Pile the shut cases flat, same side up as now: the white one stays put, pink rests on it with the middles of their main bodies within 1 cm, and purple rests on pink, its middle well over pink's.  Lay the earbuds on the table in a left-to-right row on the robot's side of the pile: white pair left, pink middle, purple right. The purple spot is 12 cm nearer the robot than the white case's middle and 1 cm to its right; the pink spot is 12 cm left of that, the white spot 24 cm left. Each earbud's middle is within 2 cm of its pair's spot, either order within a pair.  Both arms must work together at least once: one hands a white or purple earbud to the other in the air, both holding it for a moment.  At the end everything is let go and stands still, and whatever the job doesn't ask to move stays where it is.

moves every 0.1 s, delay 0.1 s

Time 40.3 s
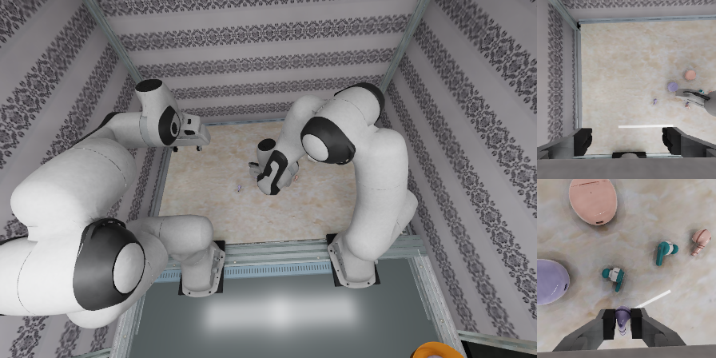C560 R495739382502600497593496463015e539594342 L417666381499600502600501501078e422582265

R538483502504493502500
R539482503504492502500
R544483504504491502500
R536482504504493502500
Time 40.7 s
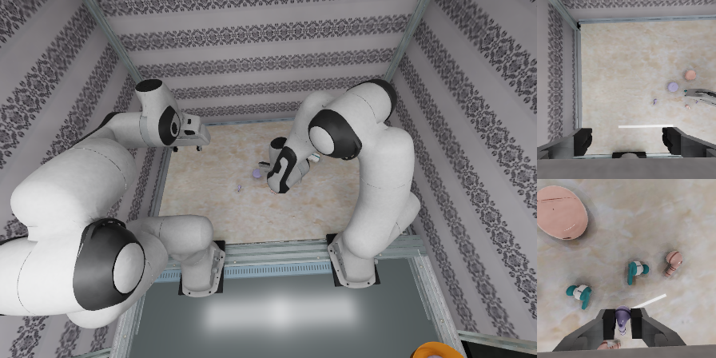C560 R507740384502600496595497469015e544592343 L417666381499600502600501501078e422582265

R539483504505492502500
R540483504505491502500
R545483504505490502500
R536483503504492502500
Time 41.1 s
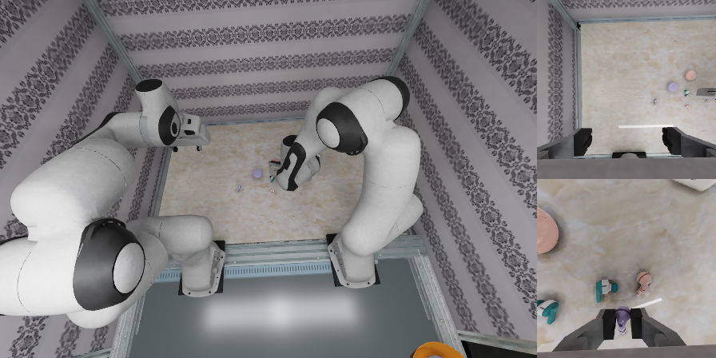C560 R518740386502600496597497476015e549591345 L417666381499600502600501501078e422582265

R538483503504492502500
R539483504505491502500
R544484504505490502500
R536484503505492501500
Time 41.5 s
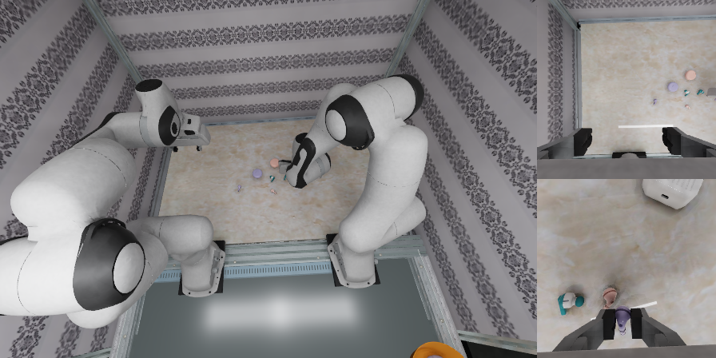C560 R530740388501600496598498483015e555590347 L417666381499600502600501501078e422582265

R537485503505492501500
R538485503505491501500
R540485504505491501500
R536485503505492501500
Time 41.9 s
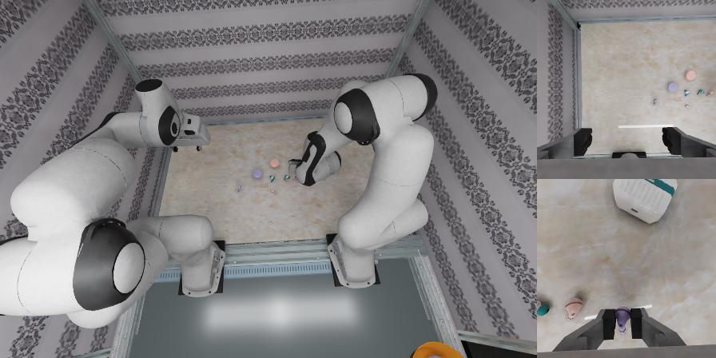C560 R541740390501600496599499490015e561589348 L417666381499600502600501501078e422582265

R531487502505493501500
R525490501505494500500
R520491501505494500500
R514491500504495500500
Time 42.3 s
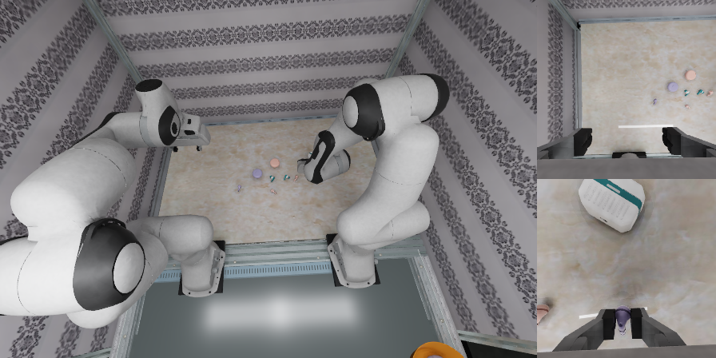C560 R551740391500600496600499495015e566589349 L417666381499600502600501501078e422582265

R509495500504497500500
R505499500504498500500
R503501500504498500500
R502503500504498500500
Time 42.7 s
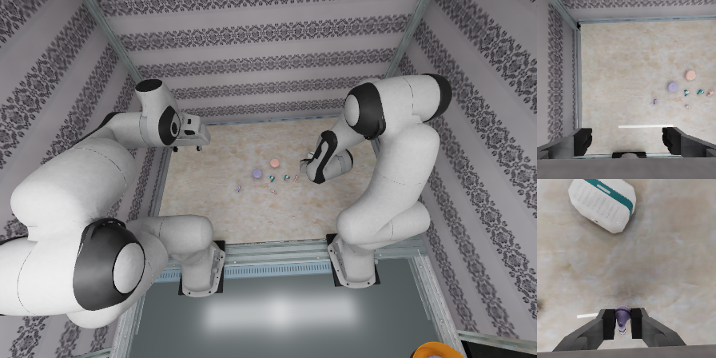C560 R553741392501600496600499497015e567590350 L417666381499600502600501501078e422582265

R502504500504498500500
R501503501504498500500
R500502502504498500500
R500501502504498500500
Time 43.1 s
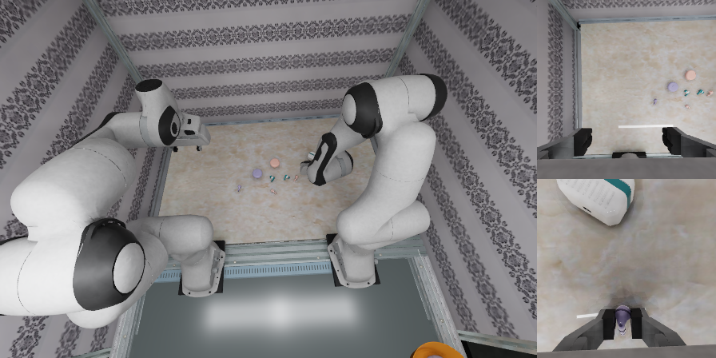C560 R554743391500600496600500496015e566591352 L417666381499600502600501501078e422582265

R500499503504498500500
R500497504504498500500
R500497504504498500500
R500497504504498500500
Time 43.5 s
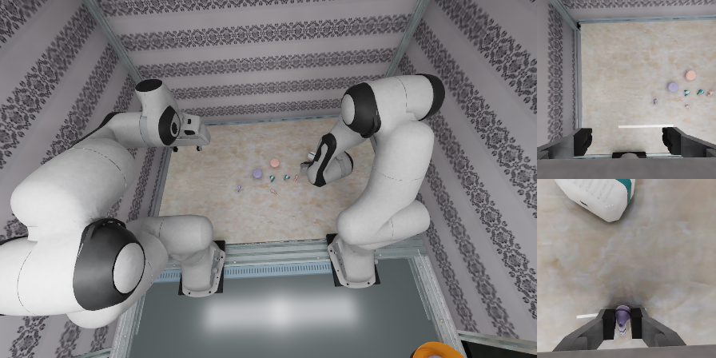C560 R554744390500600496600500497015e566592353 L417666381499600502600501501078e422582265

R500497504504498500500
R500497504504498500500
R500497502503499500500
R499497501
R499497499
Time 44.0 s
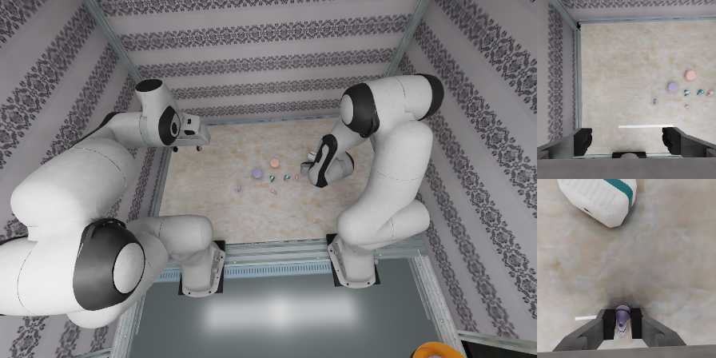C560 R554744391500600499600500499015e566592354 L417666381499600502600501501078e422582265

R499497499
R500497499
R500497499
R501497499
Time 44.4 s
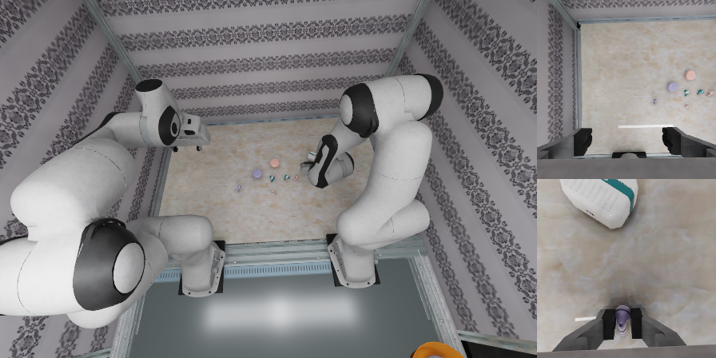C560 R554744392500600500600500498015e565592353 L417666381499600502600501501078e422582265

R501497499
R501497499
R501497499
R500497499
R500497500500500500514
R500497500500500500513
R500498500500500500509
hold
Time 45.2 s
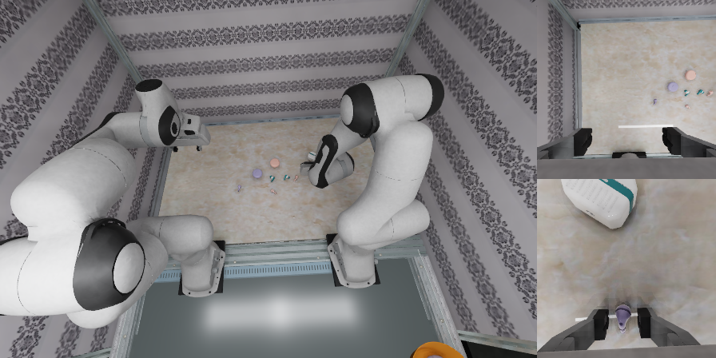C560 R554744391500600500600500498029e566592353 L417666381499600502600501501078e422582265

hold
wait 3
R501496497 L507513500500501500500
R501492495 L514527500500503500500
R501492495 L514526501
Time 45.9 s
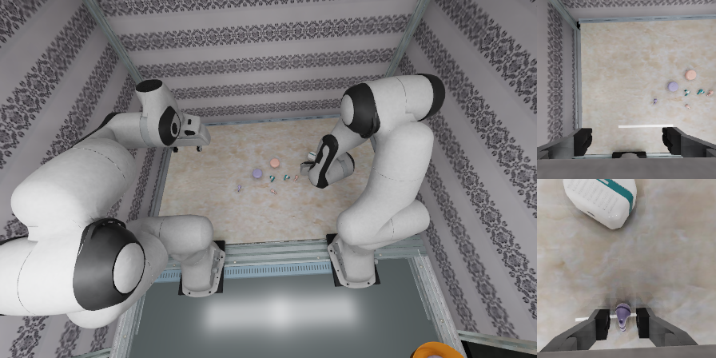C560 R554743391500600500600500498027e566592352 L417667381498600502600502501078e422582265

R501488496 L519534502500503500490
R500485498 L522538505500503499490
R500483498 L525543506499503499500
R495482500500500500500 L528547506499503498496
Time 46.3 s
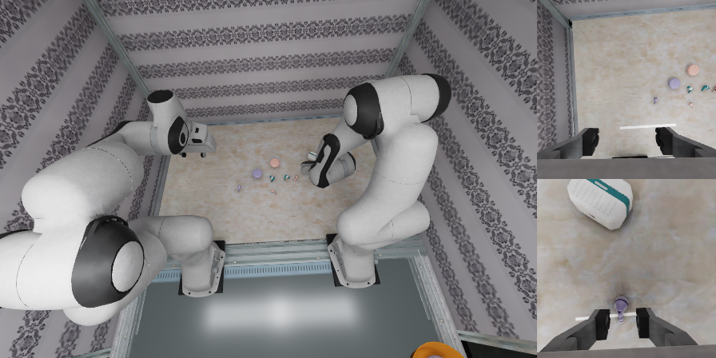C560 R554740390500600500600500498027e567589349 L421676380497600502600503496065e421581268

R491482500500502500500 L529549506499503498494
R488484501 L528549506499502498500
R479489501500506500500 L528549506498502498500
R472495501500509500500 L529549506498502498494
